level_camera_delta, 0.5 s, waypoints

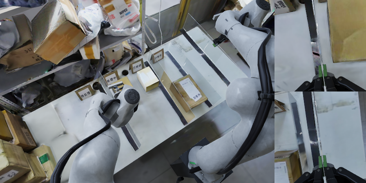R 465 835 684, -14 97 19, 87 3 49, 3. L -110 992 350, -26 94 20, 86 13 50, 4. Camera 1106, 0 91 41, 100 0 0

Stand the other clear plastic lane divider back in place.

R458500472500500500497 L500499499500500500522
